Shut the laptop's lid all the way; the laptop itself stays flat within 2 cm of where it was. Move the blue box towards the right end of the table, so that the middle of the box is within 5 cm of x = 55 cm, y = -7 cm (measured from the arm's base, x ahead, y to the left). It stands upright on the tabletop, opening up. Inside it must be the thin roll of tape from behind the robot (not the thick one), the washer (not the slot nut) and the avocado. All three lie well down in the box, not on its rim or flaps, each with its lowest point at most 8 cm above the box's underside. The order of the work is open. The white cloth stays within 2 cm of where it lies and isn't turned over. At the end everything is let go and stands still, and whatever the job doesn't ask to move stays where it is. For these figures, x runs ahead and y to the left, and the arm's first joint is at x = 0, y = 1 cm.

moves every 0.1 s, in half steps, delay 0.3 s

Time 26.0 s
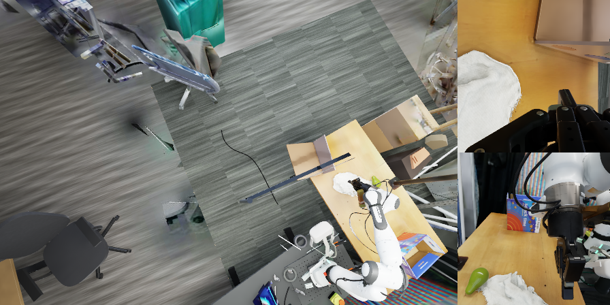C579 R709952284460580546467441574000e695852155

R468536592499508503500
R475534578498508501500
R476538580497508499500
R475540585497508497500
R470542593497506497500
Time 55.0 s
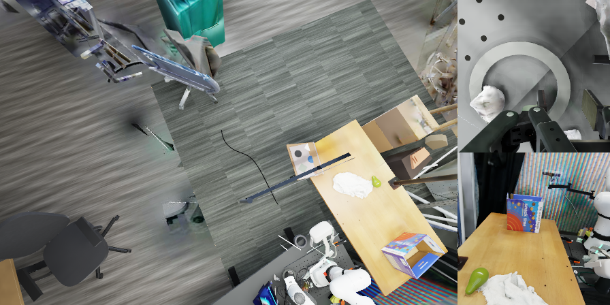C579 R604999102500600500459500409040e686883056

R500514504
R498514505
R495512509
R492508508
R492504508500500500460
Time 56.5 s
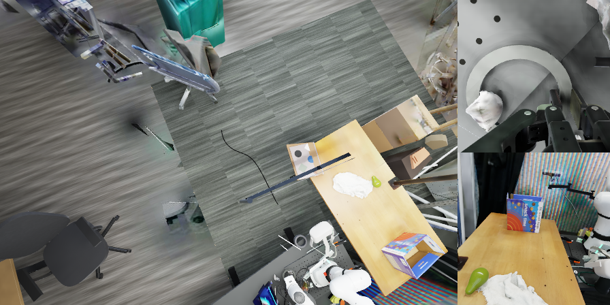C579 R604999102500600499458499409017e684883055

R505502502
R505502502
R505502502
R505502502
R505502502
R505502502
R505502502
R505502502
R505502502
R509500511
R510500519
R514498529
R518498536
R519494535
R518492527
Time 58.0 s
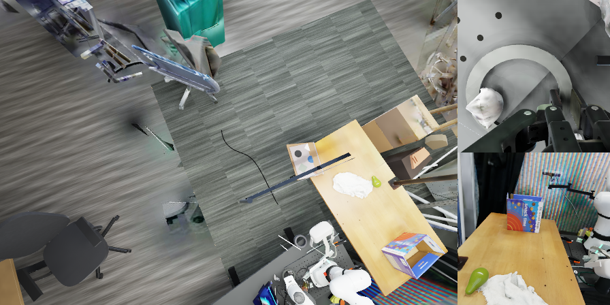C579 R604999103500600500459500409017e684884055

R515482515
R512472508
R509460501
R512450497
R517444493
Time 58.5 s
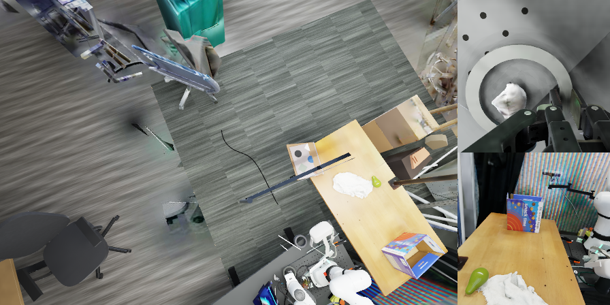C579 R605999108500600501459501409017e684884055

R520440491
R524408490497506497490
R526378489496508495490
R531358506494512496490
R536356524494512496490
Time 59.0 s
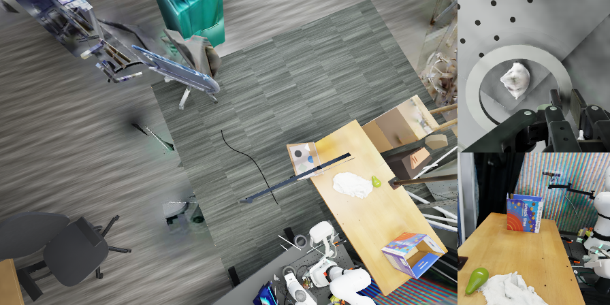C579 R603999109499600502461501408017e689882057

R540368559497514497490
R543380584498514496490
R543390601498514496490
R542396608498514496490
R544400612498512496490
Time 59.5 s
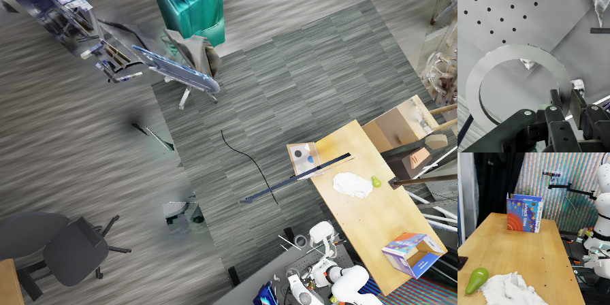C579 R604985114499600500458499409017e704877063

R544402614498510494490
R549406614496510495490
R552408611494510496490
R554422596493508494490
R556438580493508494490
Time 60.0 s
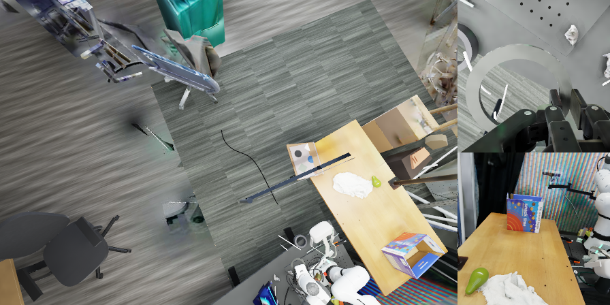C579 R609965135498600502451501413017e704880061

R556448570493506494490e452480505
R543466545493504494490e466484506
R548470545491504495490
R555472548491504495490
R564468558492506497490
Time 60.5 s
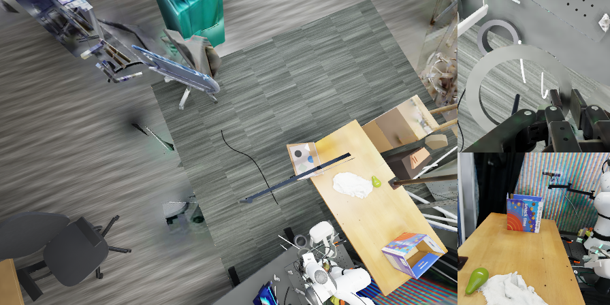C579 R617951154498600503446501416017e694878060

R553476543492504497490
R557480543490506498490
R563482545489506496490
R570482553489506496490
R557488541489504496490
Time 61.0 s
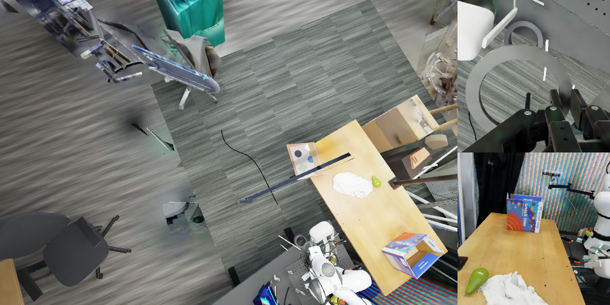C579 R625944165498600504443502418017e688877060

R559490542488504497490
R565492544488504497490
R574490551488504497490
R560494539488504498490
R562496539487504499490e472458540
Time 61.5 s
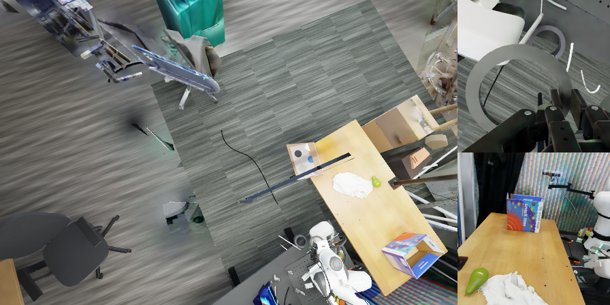C579 R635940174499600505440503420017e683875061

R567496541488504498490e472456542
R579494547488506498490
R566498537488504498490
R568500536488504498490
R574500536488504498490
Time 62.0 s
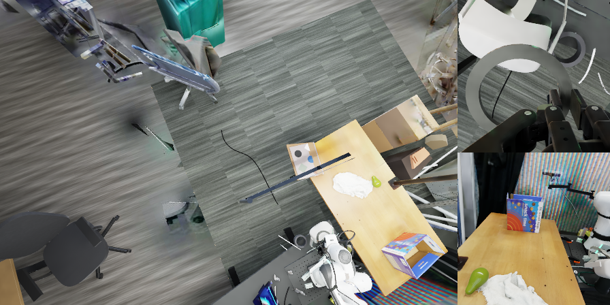C579 R647936183500600505438503422017e678872064

R585500540489506500490
R568502532490504502490
R572504530490504502490
R580506529491504499490
R591506531491504499490
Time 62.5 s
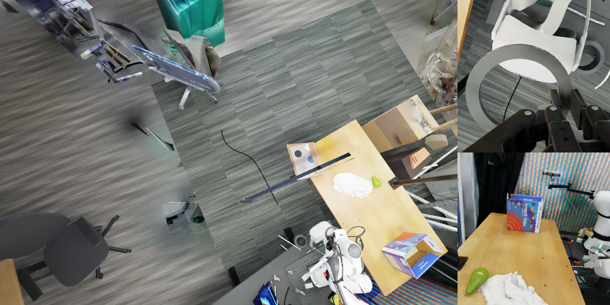C579 R660933190500600504435503425016e674869068

R574508525491504499490
R577510522490504502490
R583510521490504502490
R596510520492504501490
R577514517492504501490
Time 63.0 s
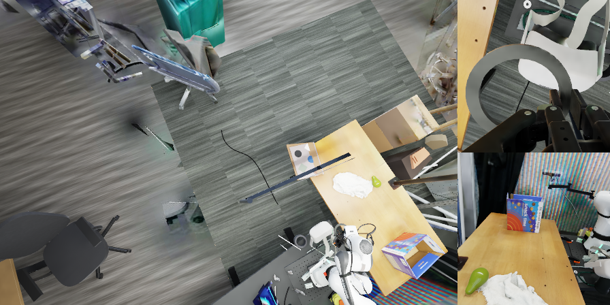C579 R673931194501600504432503427016e671866072

R580516514492504501490
R585516509490504502490
R597516508490504502490
R579518507490504502490
R582518504492504501490
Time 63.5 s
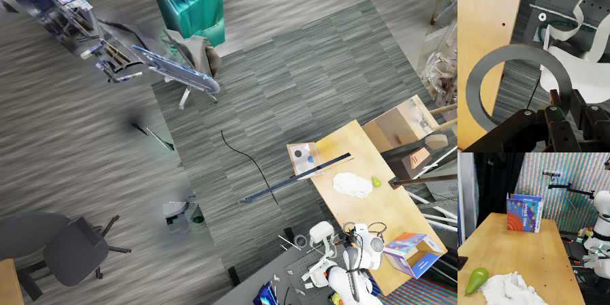C579 R687930197501600504429503429016e669863075

R586520502492502501490
R598520500492504501490
R579520501492502501490
R582522498490502502490
R585524496490502502490
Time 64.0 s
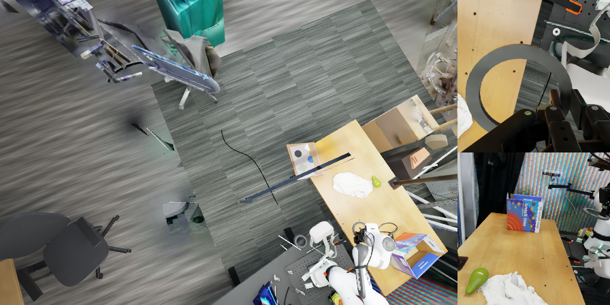C579 R702929197501600503427503432016e669860079

R597524493490504502490
R580524494491502504490
R581526491491502504490
R587526489493502503490
R598526486492502501490
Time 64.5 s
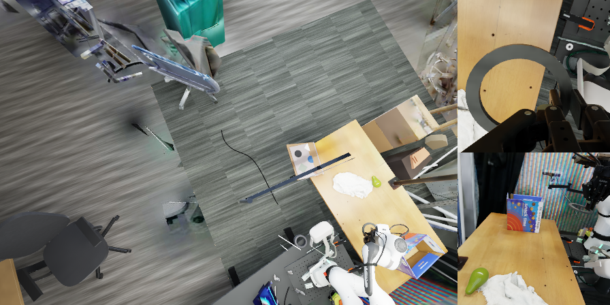C579 R717928195501600503425503434016e669858083

R580526488490502502490
R581528485490502502490
R584530482490502502490
R595530477491502504490
R579530481491500504490
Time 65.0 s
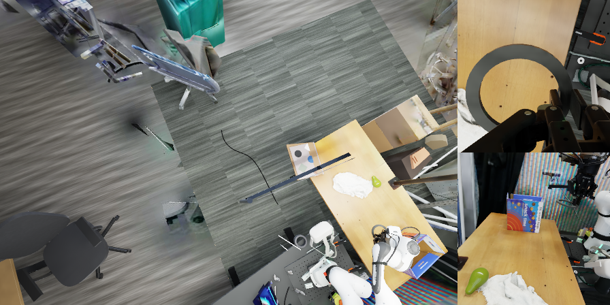C579 R732928193501600503423503436016e670856087

R580530479491500504490
R583532475490500502490
R593532469490502502490
R577532476491500504490
R577534471491500504490
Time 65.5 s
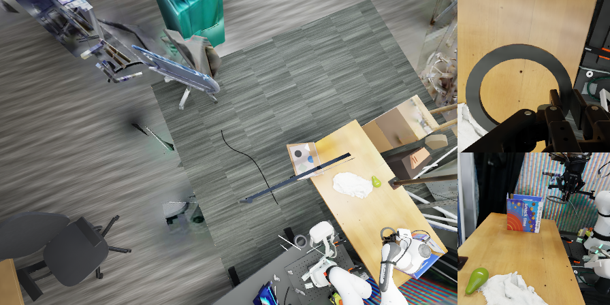C579 R745928188501600503422503438016e672853090

R582534469491500504490
R591536463490500502490
R576534470490500502490
R577536467490500502490
R581536465490500502490
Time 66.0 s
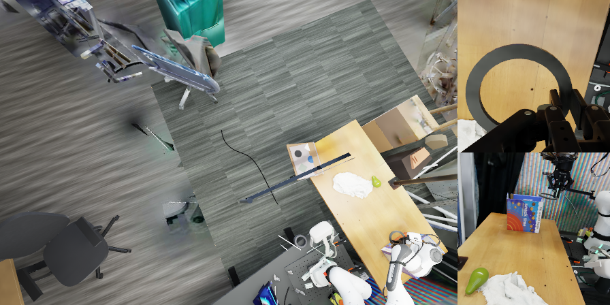C579 R759928183501600503421503439016e674851094

R589536460491500504490
R575536466491500504490
R576536465491500504490
R581536465490500502490
R589538460490500502490
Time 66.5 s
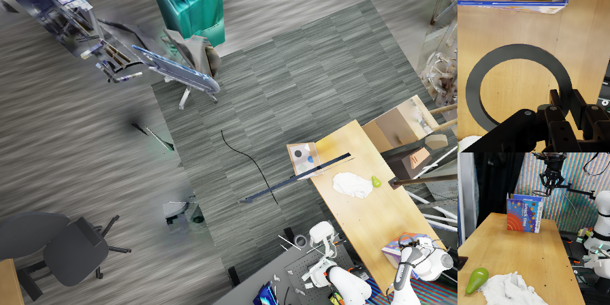C579 R771928177501600504420503440016e677850098

R575538466488500503490
R576538465489500505490
R581538465489500505490
R590536461491502504490
R572536471492502506490
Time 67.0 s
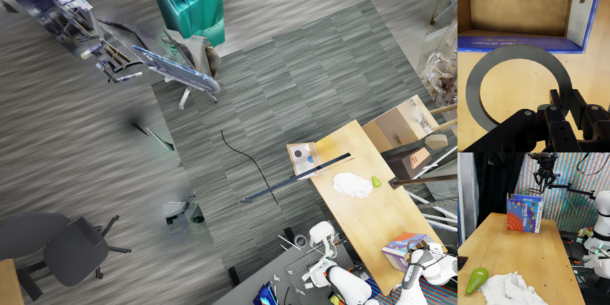C579 R786929169502600504419504441016e683848103

R571536474492502506490
R569536477493500505490
R567536478493500505490
R560536478493500505490
R553536482492502506490
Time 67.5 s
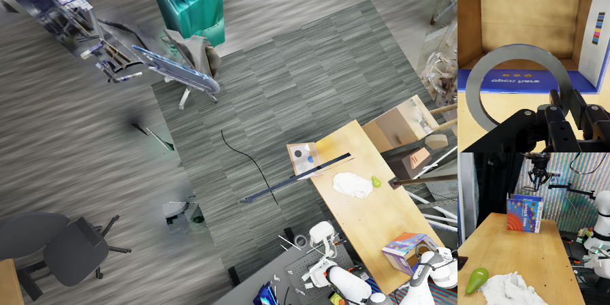C579 R799929162502600502419503442016e688847110

R542534486492502506490
R535534490492500506490
R529534492493500505490
R527532491493500505490
R526532489493500505490
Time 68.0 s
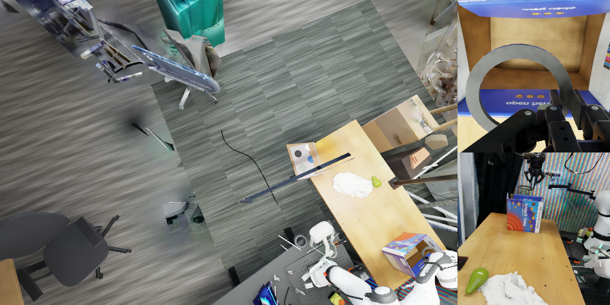C579 R808930158502600502418503442016e693846117

R526532489493500505490
R524532490493502505490
R519532494493502505490
R514532496493500505490
R510532498493500505490
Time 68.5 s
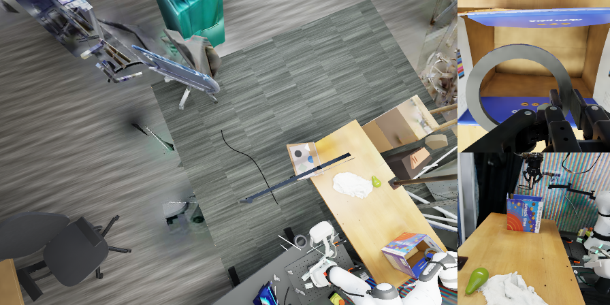C579 R811930156502600502418503442016e695846120

R507532497493500505490
R506530498493500505490
R506530498493500505490
R504528498493500505490
R504520500
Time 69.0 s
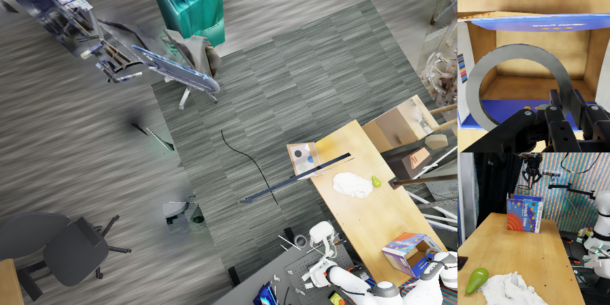C579 R813931155502600502418503442016e697847122

R503510503
R502500504
R499494503
R496494502
R496496500
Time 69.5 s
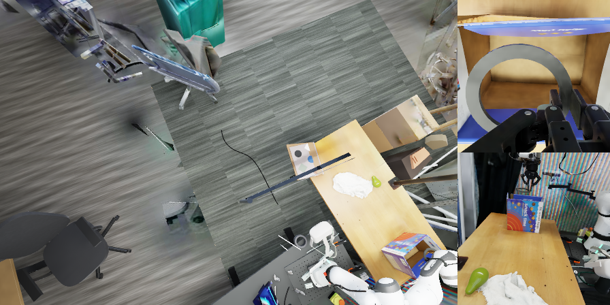C579 R814935155499600499418499443016e699847126

R493498499
R492498501
R492498501
R492498501
R492500501
R493500499
R494502501
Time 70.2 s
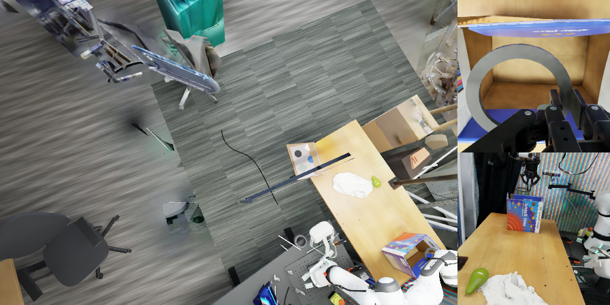C579 R814934155500600499418499442016e699847126

R496504500
R496504500
hold
hold
hold
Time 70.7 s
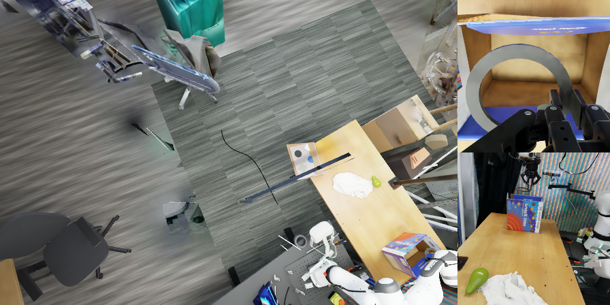C579 R814934155499600499418499442016e699847125

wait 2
R502524504499500498490
R501548508498498496490
R503574512496496495490
R503592512496496495490
R507600510494494496490
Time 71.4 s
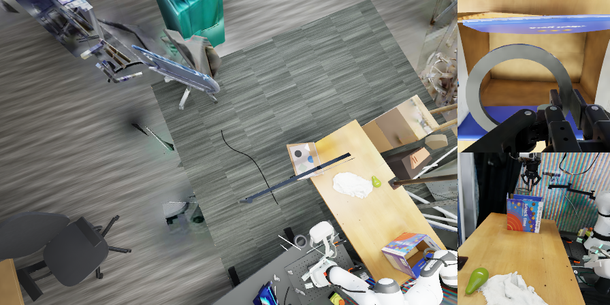C579 R813935155499600499418499442016e699847125

R509606507494496496490
R511606504
R512606503
R509604505
R508604508
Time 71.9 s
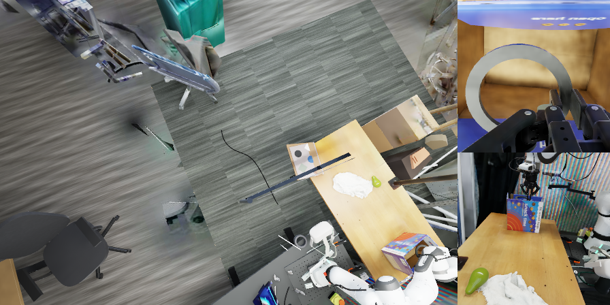C579 R811951158501600498420499440016e700847129

R507604510
R509600507
R512592502
R514580496
R514566492
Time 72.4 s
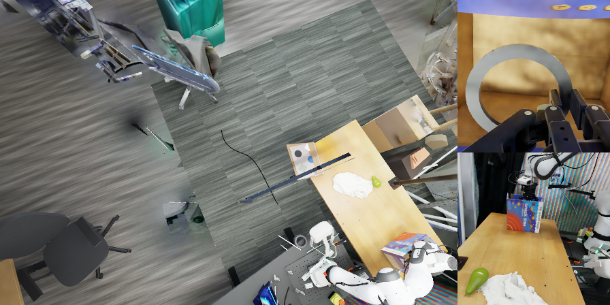C579 R810969161501600498420499440016e705850137

R516554491
R516542491
R516536491
R516532491
R514532492
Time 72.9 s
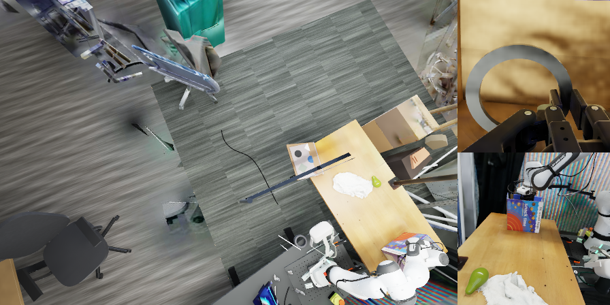C579 R809981162501600497420499440016e709853145

R513532490
R513532490
R515532489
R515526489
R515520489
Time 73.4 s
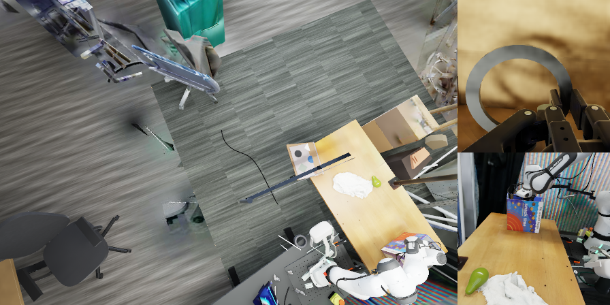C579 R809985162501600497420499440016e711854148

R513514490499500498514
R514512492501500497512
R512510493500500500512
R508508494
R507504497
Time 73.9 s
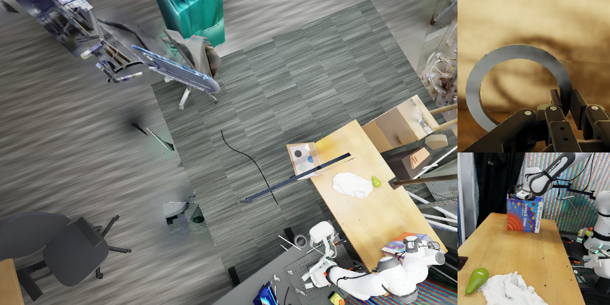C579 R810988162501600497420499440020e712855149

R507500501
R504498505
R502498504
hold
hold
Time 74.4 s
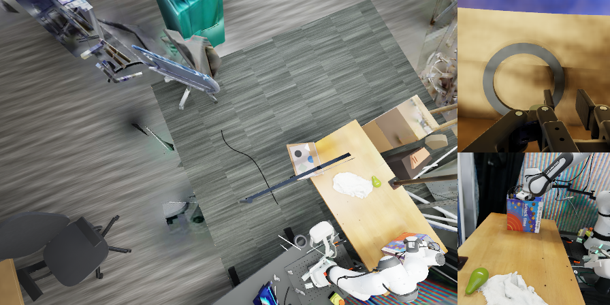C579 R811989160501600497420499440029e713856150

hold
hold
hold
hold
hold
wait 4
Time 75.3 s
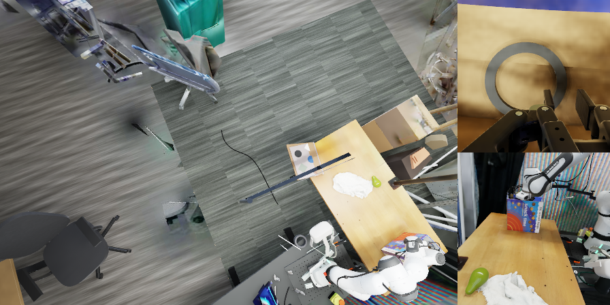C579 R811989161501600497420499439029e713856150

R500472500
R499446498
R499400498
R496364500
R491340504
R486332504
R484332503
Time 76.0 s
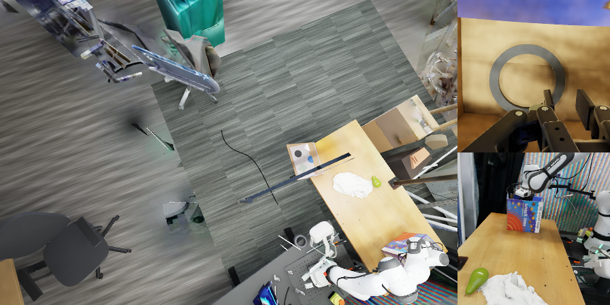C579 R812982160500600496421498439029e711854147

R485338500
R486342502
R487346506
R481372543498506496540
R477398579498512496540
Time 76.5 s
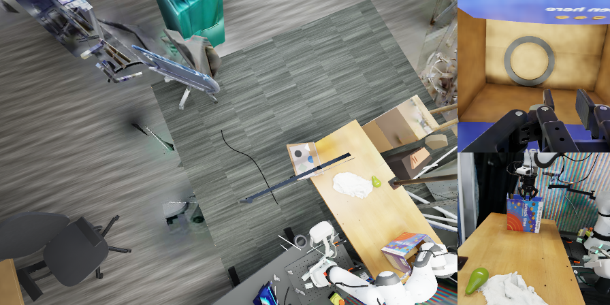C579 R812952161500600498421499439029e702848132

R474446598497514497540
R476484602495514498540
R478510596495516498538
R488516568495512498529
R492518569497514499521
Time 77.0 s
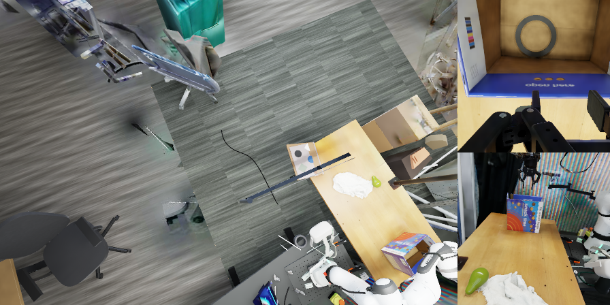C579 R809930169500600501418501442050e697847125

R494518577501514497512
R493518590501516497500
R497514575500512496500
R497516580500512496500
R498518586502514495500
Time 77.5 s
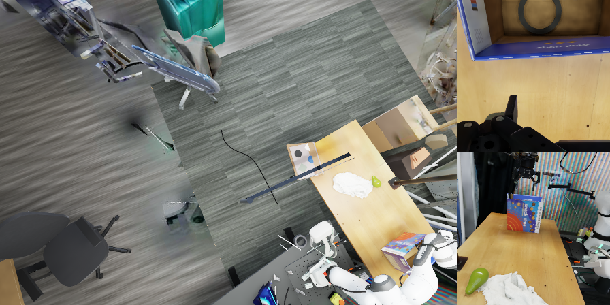C579 R804932185499600500415500448088e698847131

R495518596502516495500
R500516576499514494500
R500516581499514494500
R499518585502514495500
R495518596502516495500
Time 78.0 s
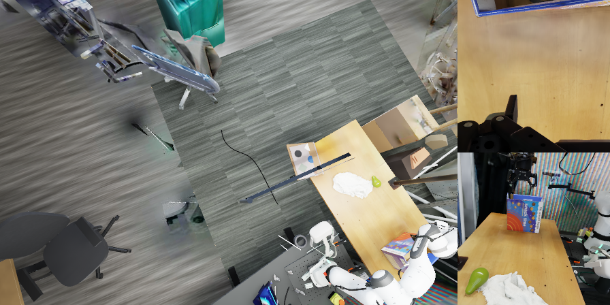C579 R800934199499600501411500454088e699848136

R499516579502512495500
R500516581499514494500
R498516586502514495500
R496518597502516495500
R499516579502512495500
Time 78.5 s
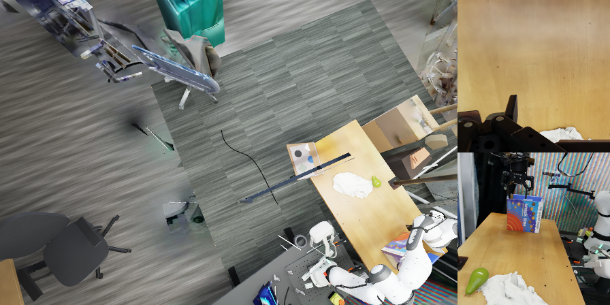C579 R797936213500600502409500459088e700850143

R500518582499514494500
R500518587501514493500
R496518597501516493500
R500514581502514495500
R499516583502514495500
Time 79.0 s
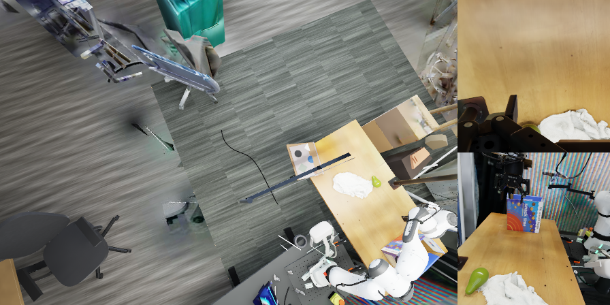C579 R794938227500600503406501465088e702852150

R500518587502514495500
R498520597502516495500
R500518581501512493500
R499524583499512494500
R498528586499514494500
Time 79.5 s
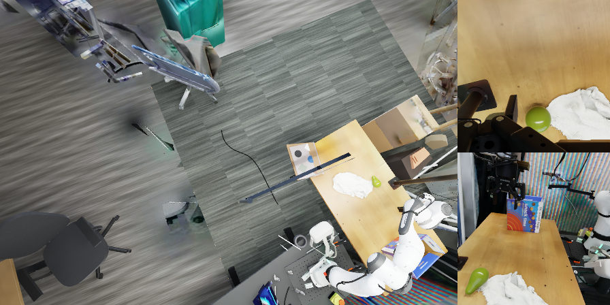C579 R791940240500600504404501471088e703855157

R497534595502516495500e519540555
R501528578502512495500e519534544
R503536577502512495500
R507542577502512495500
R504550585502512495500
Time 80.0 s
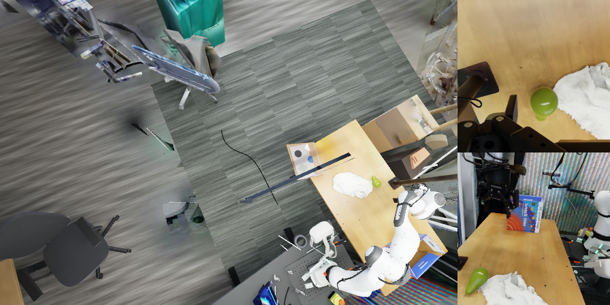C579 R787945255501600505403502478088e704860166

R507542573502510495500
R507552573502510495500
R507558573504510494500
R505566578504510494500
R506554565502508495500
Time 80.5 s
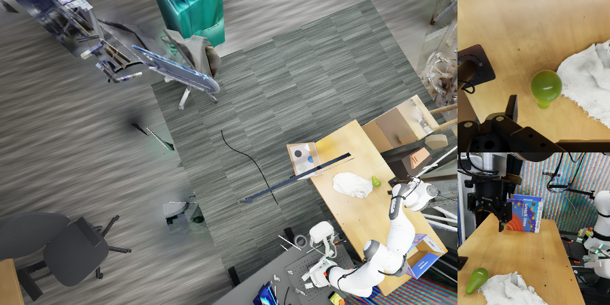C579 R785952267501600505402502482088e706867174

R508558560502506495500
R508556555504506494500
R509556551504506494500
R507552547502506495500
R507544543502504495500
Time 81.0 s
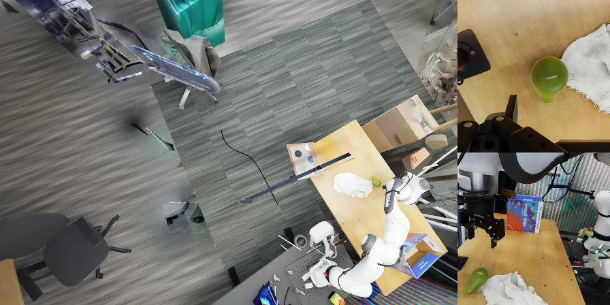C579 R783963276501600505401502484088e708874181

R509532537504504494500
R510526533504504494500
R510522528504504494500
R509520527504504494500
R507520525503504497500
